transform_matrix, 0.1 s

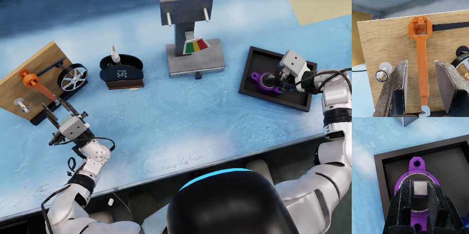R 321 -302 58, 50 49 -71, 70 -71 0, 16. L 350 297 141, 82 48 31, 53 -84 -10, 28. Camera 80 40 720, 27 -6 -96, -23 -97 0
right matrix: 0.507 0.700 0.503 0.321 0.497 -0.714 0.493 -0.302 0.704 0.000 -0.710 0.058; gripper: 0.016
left matrix: -0.213 0.526 0.824 0.350 -0.243 -0.845 0.476 0.297 0.946 -0.099 0.308 0.141; gripper: 0.028

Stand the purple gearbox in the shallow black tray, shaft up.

right matrix: 0.507 0.702 0.500 0.322 0.501 -0.712 0.492 -0.301 0.702 0.001 -0.712 0.054; gripper: 0.000
left matrix: -0.213 0.526 0.823 0.350 -0.242 -0.845 0.477 0.297 0.947 -0.097 0.308 0.141
